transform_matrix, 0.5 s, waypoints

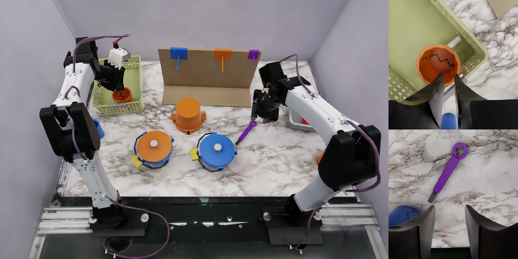R 341 -211 136, 35 2 -94, -16 -98 -8, 42. L 487 336 158, 53 -36 -77, -58 -81 -2, 15. Camera -109 44 852, 49 -1 -87, -1 -100 0
right matrix: 0.921 -0.161 0.354 0.341 -0.178 -0.984 0.018 -0.211 0.345 -0.079 -0.935 0.136; gripper: 0.042
left matrix: 0.619 -0.584 0.525 0.487 -0.461 -0.812 -0.359 0.336 0.636 -0.020 -0.771 0.158; gripper: 0.015

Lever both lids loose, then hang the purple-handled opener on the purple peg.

right matrix: 0.812 -0.581 0.054 0.349 -0.580 -0.814 -0.029 -0.194 0.060 -0.008 -0.998 0.072
left matrix: 0.460 -0.805 0.375 0.359 -0.622 -0.594 -0.511 0.227 0.634 0.002 -0.773 0.179; gripper: 0.014
